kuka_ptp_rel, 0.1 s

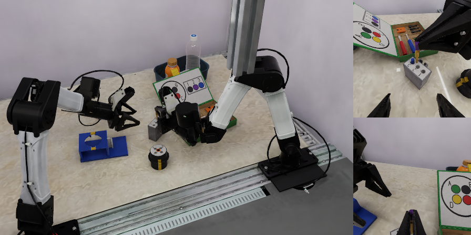R joints 67 111 43 60 51 5, 291 -43 127, 95 28 -10, 28 -96 2, 6. L joints -32 113 68 -3 53 41, 315 38 100, -9 -89 -45, -100 9 1, 60. Camera -643 245 909, 72 -27 -64, -36 -93 -1

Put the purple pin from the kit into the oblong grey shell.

R: PTP_REL {A1 -0.03, A2 0.49, A3 -0.13, A4 0.68, A5 -0.06, A6 -0.08}
R: GRIP(0.0)
L: GRIP(59.7)
